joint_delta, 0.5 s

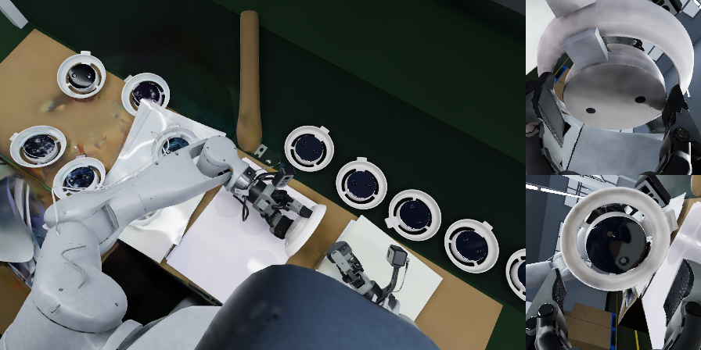R joints -92 -70 76 -90 11 -34 54, 336 -32 193, 34 93 13, 34 1 -94, 96. L joints 63 -53 -50 -80 -43 10 -68, 341 64 197, -7 -98 -18, 43 -19 88, 90. Camera 163 51 1064, 26 16 -95, 53 -85 0

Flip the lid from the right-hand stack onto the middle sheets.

R495532523506545485525501 L480530510483529511496460
